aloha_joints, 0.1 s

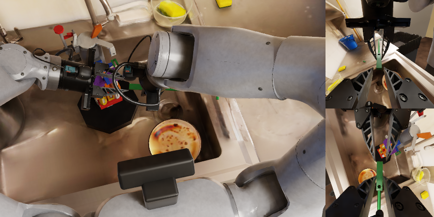R joints 82 -74 -56 -126 118 31 17, 335 -23 404, 35 21 -91, 92 -25 30, 14. L joints -53 -51 71 -107 -87 -37 -47, 351 27 400, -11 -90 -42, -92 25 -30, 24. Camera -71 19 1115, 43 -9 -90, -21 -98 0
[-0.917, -0.884, 1.240, -1.863, -1.512, -0.652, -0.823, 0.29, 1.428, -1.286, -0.983, -2.205, 2.064, 0.535, 0.295, 0.17]

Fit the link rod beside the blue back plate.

[-0.909, -0.892, 1.235, -1.866, -1.507, -0.655, -0.812, 0.31, 1.428, -1.286, -0.983, -2.205, 2.064, 0.535, 0.295, 0.00]
